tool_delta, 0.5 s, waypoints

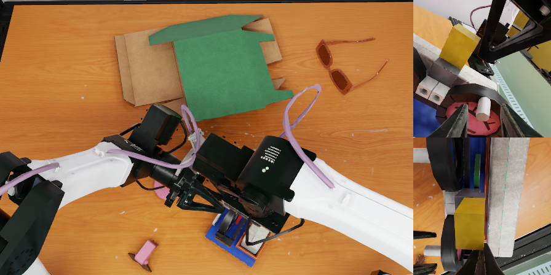R 75 702 165, 4 100 7, 84 0 -55, 0. L 13 729 183, 86 15 -50, -35 -53 -77, 28. Camera 850, -2 92 40, 100 2 0

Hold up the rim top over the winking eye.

R500499500500501500500 L502500501500500501488
